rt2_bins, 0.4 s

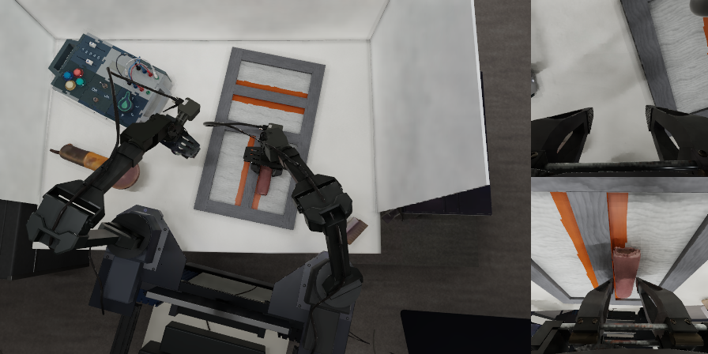R 278 -32 38, -33 1 -94, 2 -100 -2, 38. L 280 228 154, -2 1 -100, -35 -94 0, 56. Camera 85 -73 1202, 15 3 -99, 22 -98 0

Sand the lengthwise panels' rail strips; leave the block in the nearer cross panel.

0 102 128 128 128 128 128 255 128 128 128 128 128 128 40
